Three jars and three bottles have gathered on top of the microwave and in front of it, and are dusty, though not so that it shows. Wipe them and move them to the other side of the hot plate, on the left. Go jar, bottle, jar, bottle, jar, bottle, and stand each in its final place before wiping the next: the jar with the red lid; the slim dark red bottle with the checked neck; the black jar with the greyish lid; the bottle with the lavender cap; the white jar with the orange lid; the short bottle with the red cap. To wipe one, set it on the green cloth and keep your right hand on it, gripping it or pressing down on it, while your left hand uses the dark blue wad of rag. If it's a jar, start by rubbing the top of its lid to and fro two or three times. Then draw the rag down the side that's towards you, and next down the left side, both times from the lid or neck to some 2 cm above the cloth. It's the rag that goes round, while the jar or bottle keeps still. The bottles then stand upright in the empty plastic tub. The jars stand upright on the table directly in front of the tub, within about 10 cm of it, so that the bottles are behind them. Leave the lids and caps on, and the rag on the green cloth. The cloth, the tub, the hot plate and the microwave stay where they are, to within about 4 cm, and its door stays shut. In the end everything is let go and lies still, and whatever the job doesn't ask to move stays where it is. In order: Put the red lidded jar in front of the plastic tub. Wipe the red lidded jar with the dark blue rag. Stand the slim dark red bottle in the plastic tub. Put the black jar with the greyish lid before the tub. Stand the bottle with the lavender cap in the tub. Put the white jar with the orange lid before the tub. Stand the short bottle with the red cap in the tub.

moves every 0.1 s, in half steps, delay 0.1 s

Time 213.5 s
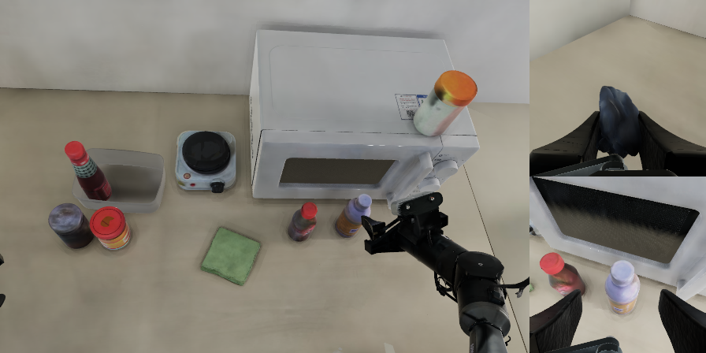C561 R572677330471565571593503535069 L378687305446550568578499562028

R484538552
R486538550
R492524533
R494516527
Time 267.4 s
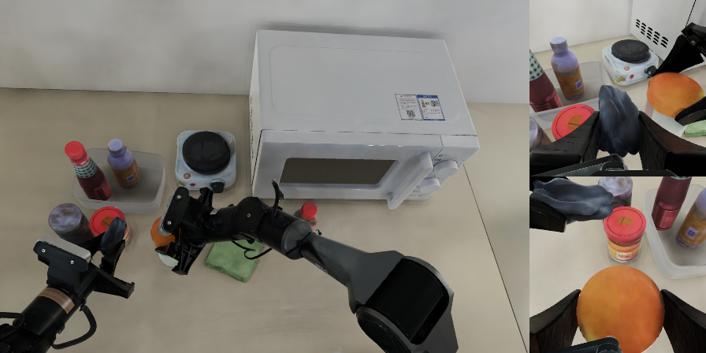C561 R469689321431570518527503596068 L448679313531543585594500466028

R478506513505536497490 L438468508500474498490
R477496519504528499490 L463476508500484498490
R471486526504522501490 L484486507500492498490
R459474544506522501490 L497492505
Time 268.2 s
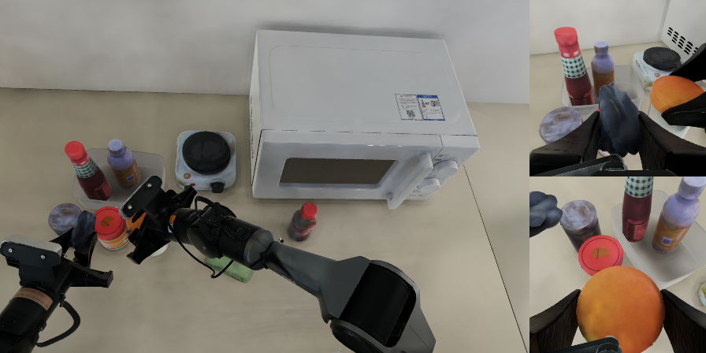C561 R459686327441572536554503584068 L438675314519542589598499480028

R481528520508504502490 L501496502
R482524516509502504490
R483516512511498507490
R483512510511496507490
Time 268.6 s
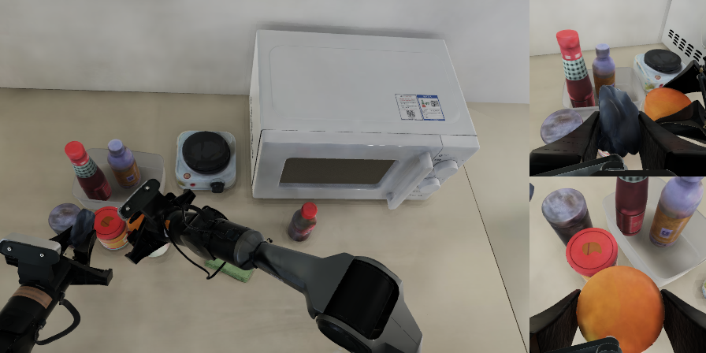C561 R458692328444573538558502582068 L438674315518542589598499480028

R488516509509496506490
R490514508507496504490
R492514506507498504490
R492512506507498504490
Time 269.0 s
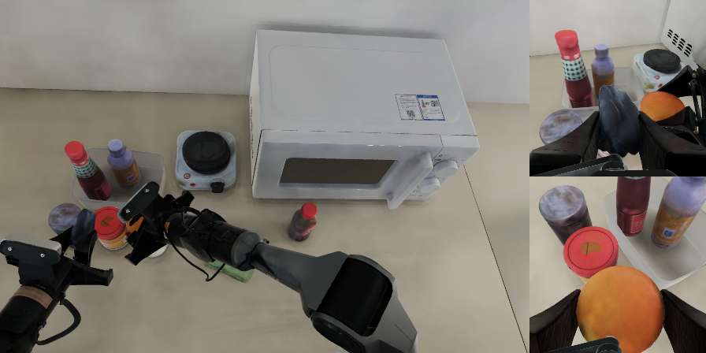C561 R457695329443573538557502582068 L438674315519542589598499480028

R492514506505498503490
R492514506508496502490
R492508506508496502490
R492504506507498504490
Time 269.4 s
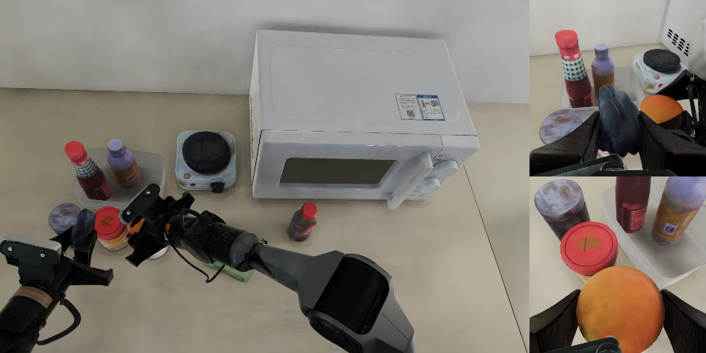C561 R457697329443573538557502582068 L438674315519542589598499480028

R492504506507498504490
R493504504505498503490
R493504504506496501490
R495504505506496501490
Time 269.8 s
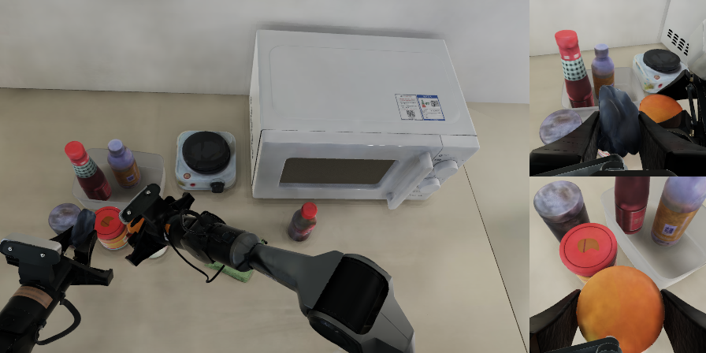C561 R457697329443572538558502582068 L438674315519542589598499480028

R495504505506498501490
R497504503
hold
hold
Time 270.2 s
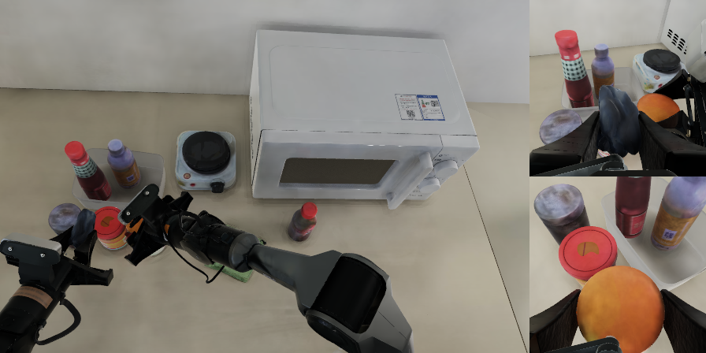C561 R456697330441571540557501582068 L438674315519542589598499480028

hold
hold
hold
R500502498500500500519
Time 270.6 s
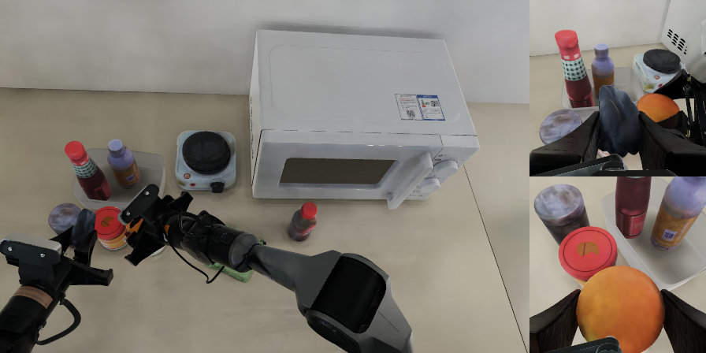C561 R456697330441570540557501582068 L438674315519542589598499480028

R500502498500500500519
R500502498500500500516
hold
hold
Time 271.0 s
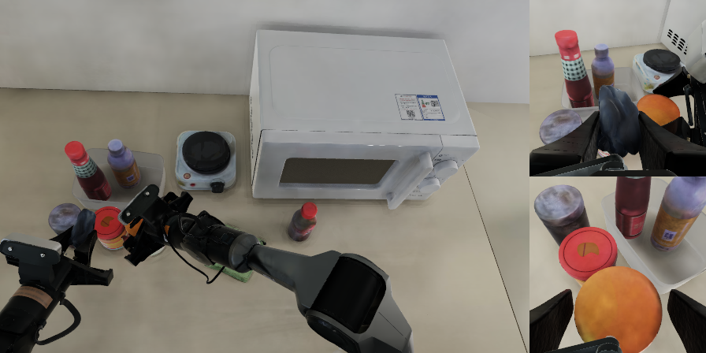C561 R456697330441570540557501582086 L438674315519542589598499480028

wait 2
R512470493
R524438487
R538406480
R546386480498500500500
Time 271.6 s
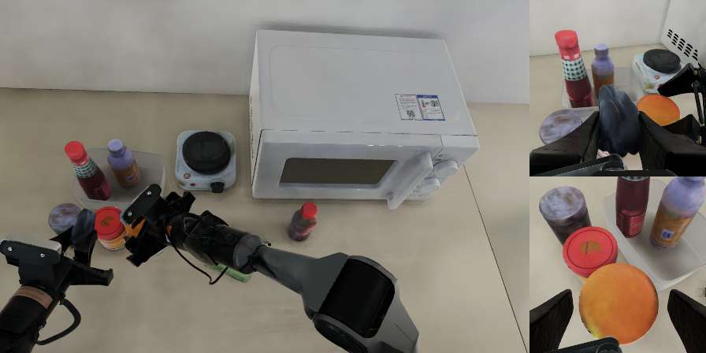C561 R458692328441570540557500582086 L438674315519542589598499480029

R559406485497502497500
R571432488495504497500
R584464499495508497500
R593484506495510497500
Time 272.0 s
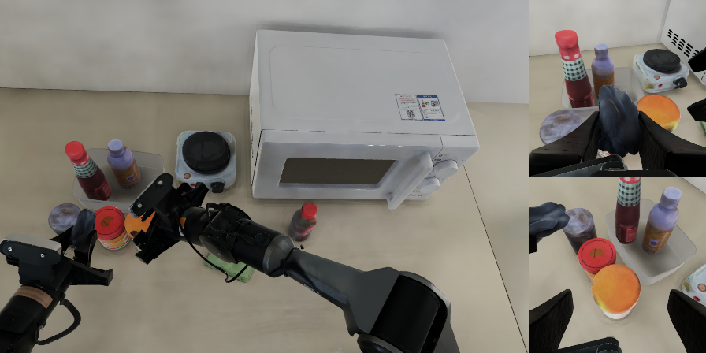C561 R466677325442571540557500582086 L438674315519542589598499480029

R595490506494510499485
R593490506496510499485
R591492505496510499492
R591494505496510499500
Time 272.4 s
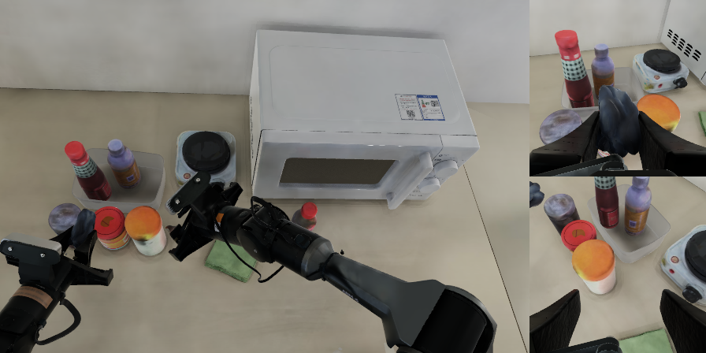C561 R481676326445572541561501579072 L438674315519542589598499480029

R591498505496510499500
R591500505496512499500
R589502505496512499500
R590500503496512499500
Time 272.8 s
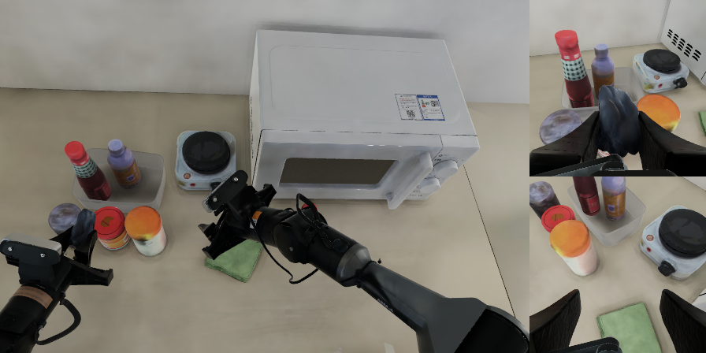C561 R496676326448573544566502575072 L438674315519542589598499480029

R590500503496512499500
R590500501498512500500
R588502500498512500500
R588502500499510498500
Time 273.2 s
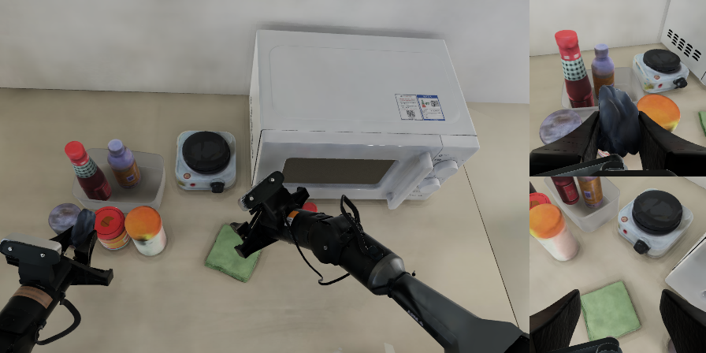C561 R511677327452574547571502570072 L438674315519542589598499480029

R588502500496512499500
R589502498496512499500
R587502498498512500500
R581500496498510500500
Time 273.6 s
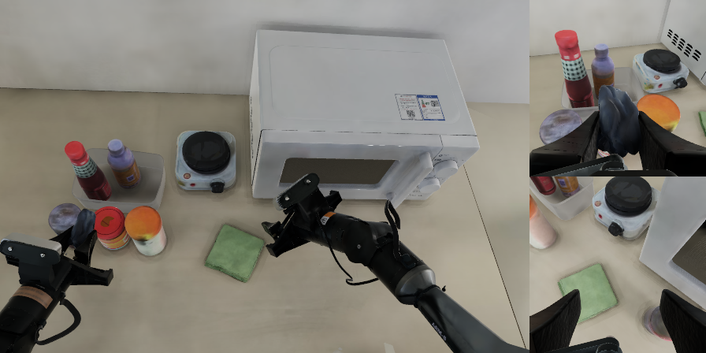C561 R526677328457575550576501565072 L438674315519542589598499480029

R554498496498506500500
R546498495498506501500
R544500496500506502500
R544500496500506502500
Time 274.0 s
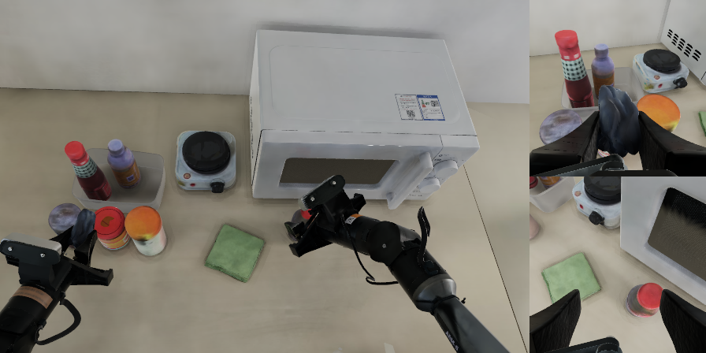C561 R536678328460576551579500561071 L438674315519542589598499480029

R536498496
R530498495500504502500
R524498495
R520498494
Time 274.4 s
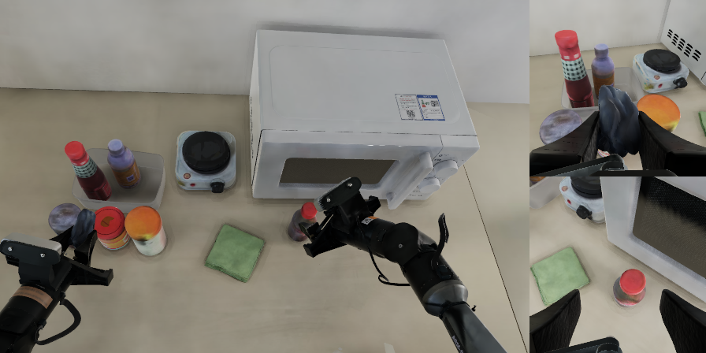C561 R542678328462576553581499559071 L438674315519542589598499480029

R515496495498502501500
R515496495
R515496495499504504500
R513496497
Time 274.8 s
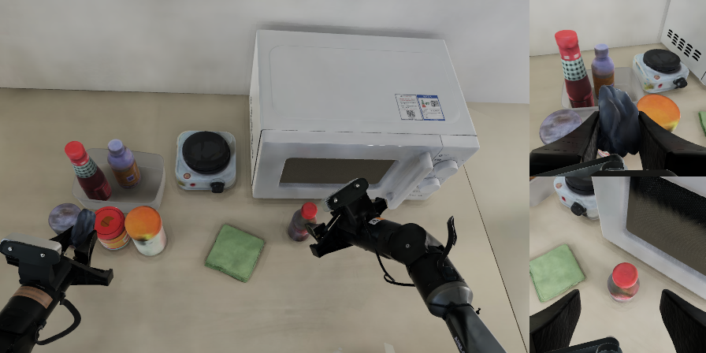C561 R545678328463576553582500557071 L438674315519542589598499480029

R507496497
R501496496
R499496496
R497496495
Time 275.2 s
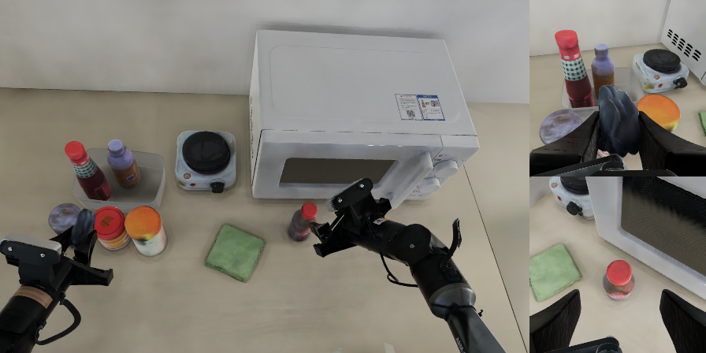C561 R547678328464576554583499556071 L438674315519542589598499480029

R497496495
R499496496
hold
hold
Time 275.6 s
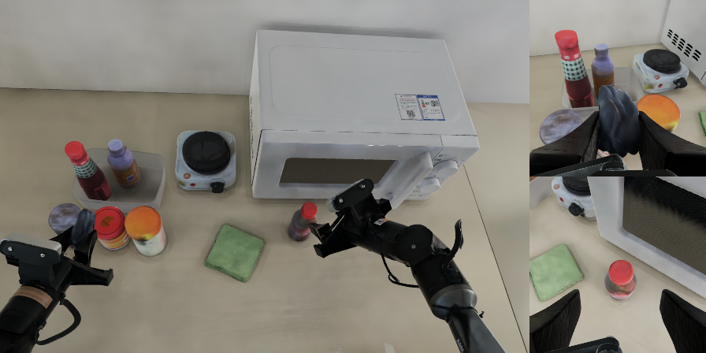C561 R547678328463576554583501556071 L438674315519542589598499480029

hold
hold
R494512509
R490524518
R482540533
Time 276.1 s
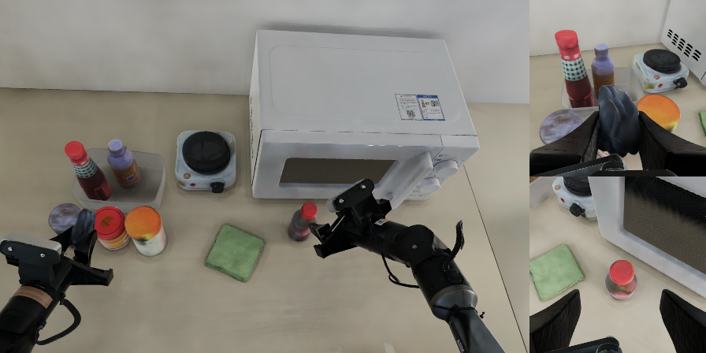C561 R547678328462575554583501556071 L438674315519542589598499480029

R476550542
R474554541
R474552539
R483536527
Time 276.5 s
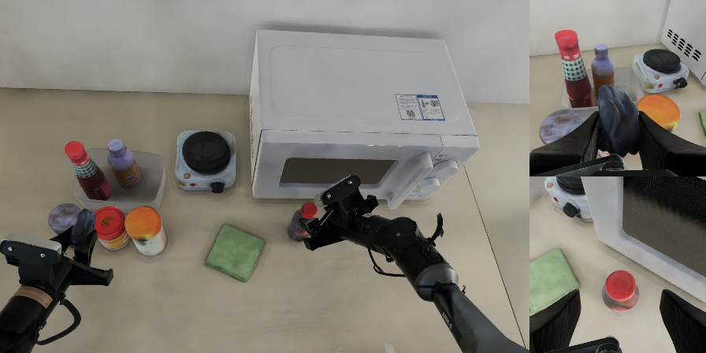C561 R543686334462575553583502556071 L438674315519542589598499480029

R487528522
R487526520
R488522516
R493516513
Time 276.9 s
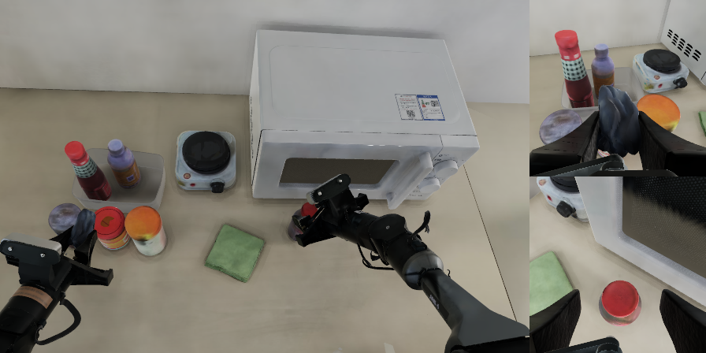C561 R541690337462575554583502556071 L438674315519542589598499480029

R496508509
R496504507
R497504505500498498460
R497504505500498498460
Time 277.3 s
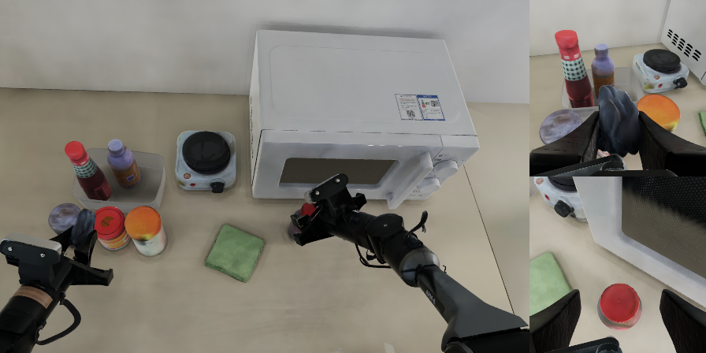C561 R541692337462576554583502556064 L438674315519542589598499480029

R497502505500498498460
R497500503500500498462
R500500502500500500468
R500498502500500500468
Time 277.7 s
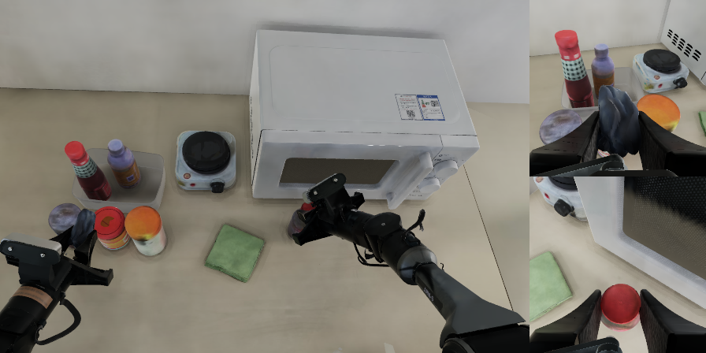C561 R540692338463576554583501556033 L438674315519542589598499480029

R500498500500500500468
hold
hold
hold
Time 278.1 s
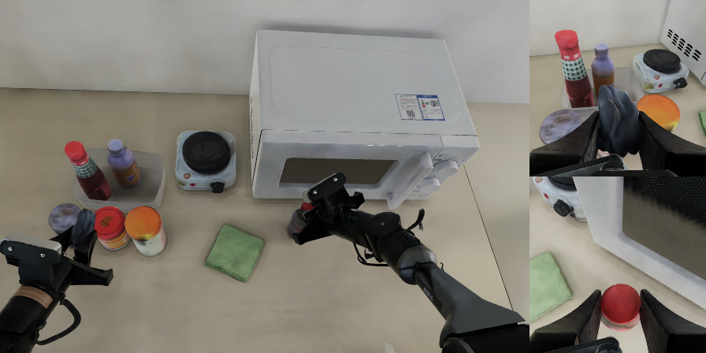C561 R540692338463576554583501556033 L438674315519542589598499480029

hold
R500486500
R502472500
R501462502
R500450502
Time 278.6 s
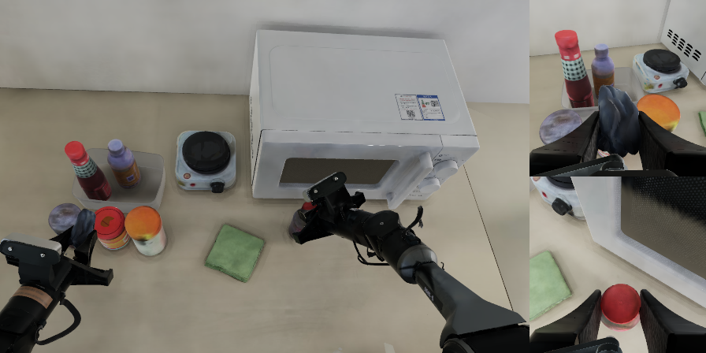C561 R541691338464577553583501556033 L438674315519542589598499480029

R497458503
R499470504
R501480504
R501482506506502501490
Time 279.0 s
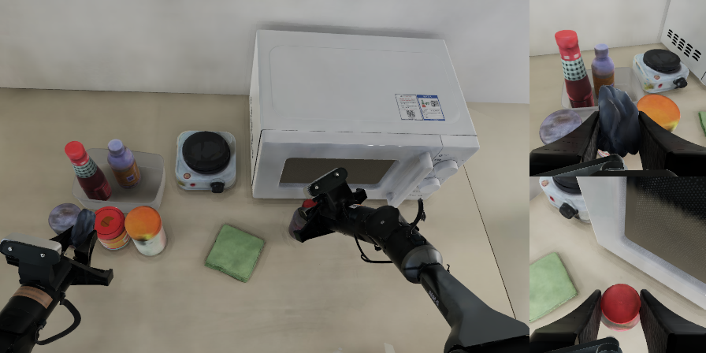C561 R540688337463578551582502557033 L438674315519542589598499480029

R501482506506502501490
R499482506506502501490
R499486506506500501490
R501490504
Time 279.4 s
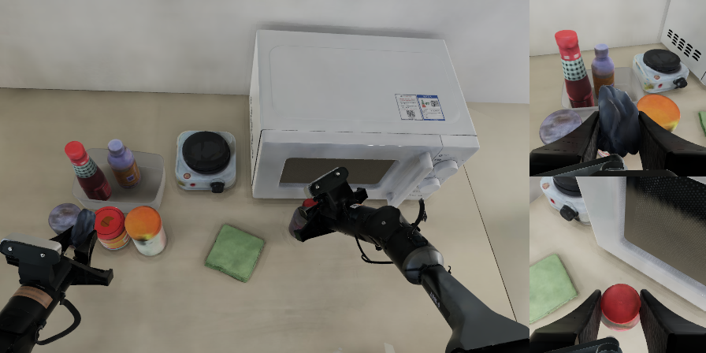C561 R540687337463577552582501557033 L438674315519542589598499480029

R501494504
R501496502
hold
hold
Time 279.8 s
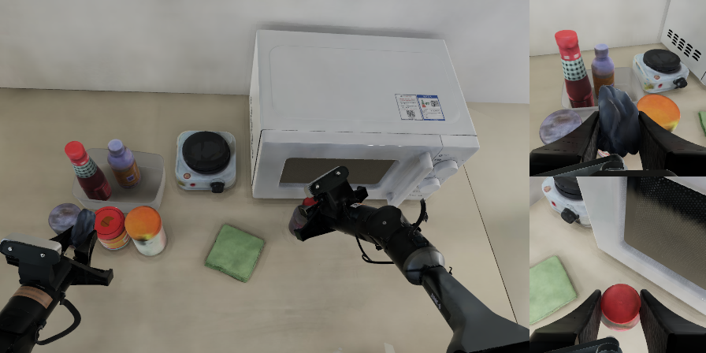C561 R540686338462576553582501557033 L438674315519542589598499480029

hold
hold
R488486497500492500490
R475472492500482500490
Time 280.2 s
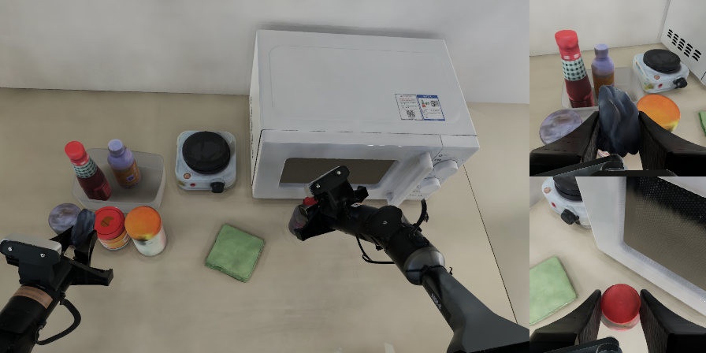C561 R540686338462576553582501557033 L438674315519542589598499480029

R459470484500468500490
R446478475499456498490
R439490469497448497490 L517506496500508500490
R437496469497446497490 L536514494500516500490
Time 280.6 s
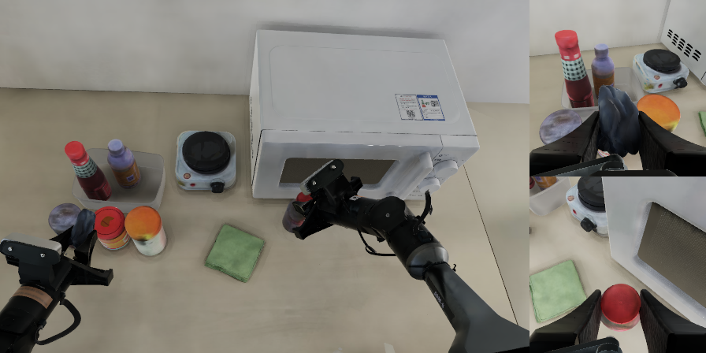C561 R535680337454575548572500569033 L438674315519542589598499480029

R438504467495446497490 L558520489500524500490
R438506467494446499490 L570528484500530502490
R438506467494446501490 L574534481498532501490
R438506467496446501490 L576534481498532501490
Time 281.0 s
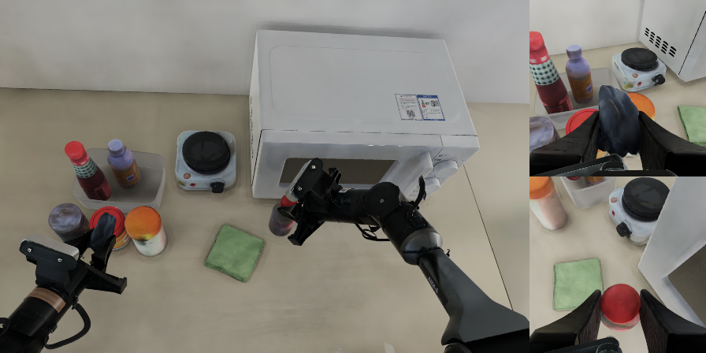C561 R526679334444575534550498586033 L448676313531541586594499467029

R438506465496446501490 L578534481498532501490
R439506463494446501490 L579534480498532501490
R441506461494446501490 L574540483498532501490
R444508460494446499490 L571546486497530503490
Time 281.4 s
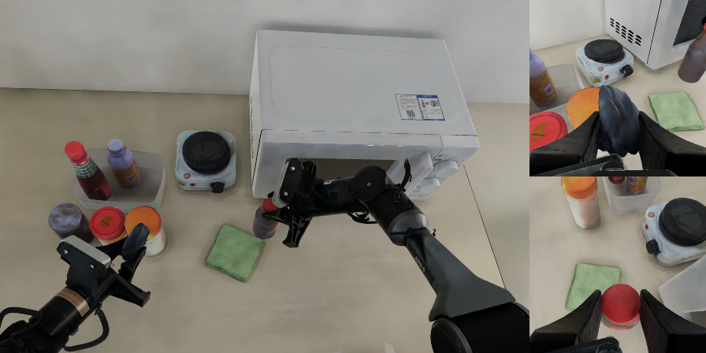C561 R517678331436575518525497597033 L460682311545544578587499451029

R448512459494446499490 L565554493495528503490
R454514460493450496490 L556554499495522503490
R465514465493462496490 L540540503498516501490
R469520466493464496490 L534528504500514500490
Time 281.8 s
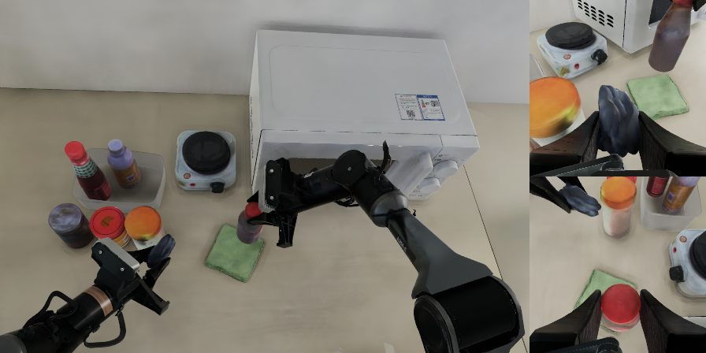C561 R509678328434575502499497600033 L470691310553548569580499439029

R471522466494464499490 L530524503500512500490
R473524467494466499490 L528524503500510502490
R480520471492474498490 L518516500500508500490
R488522474492482498490 L511506498
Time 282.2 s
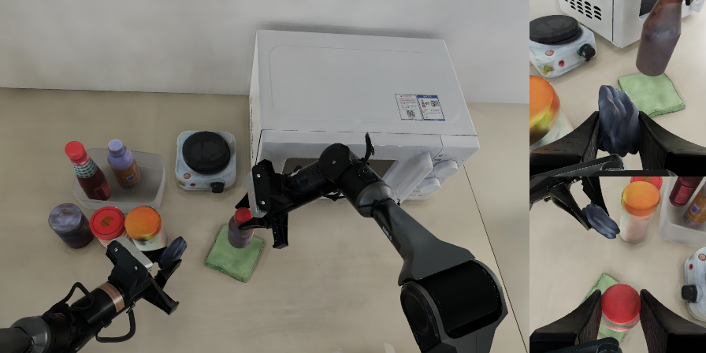C561 R505680326435575492484497599033 L474696311557549566576499435029

R493524478492488498490 L504502499
R494528480492490498490
R494530480492492498490
R494530480492492498490
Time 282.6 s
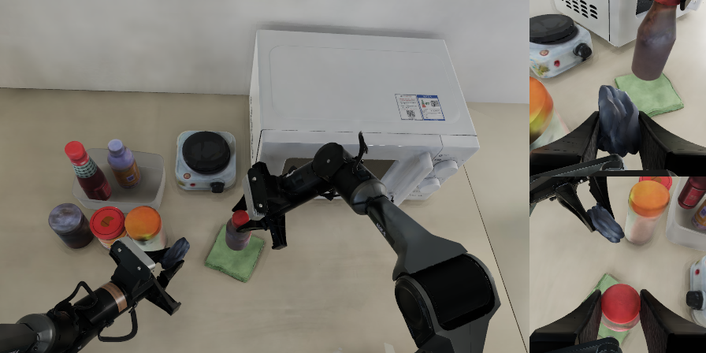C561 R504682325436576489479497598033 L475696311558549565575499434029

R495532478492492498490
R494526480492494498490
R494520480492496498490
R494514480492496500490
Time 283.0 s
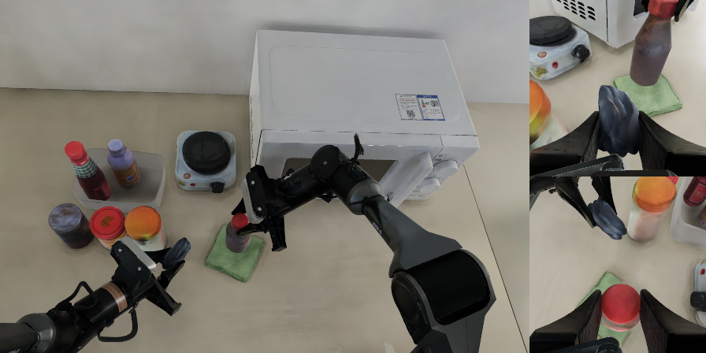C561 R504684325436576487477497597033 L475696311558549565575499433029

R494514480492496500490
R496514481492496500490
R496512481490496500490
R496510483492498500490
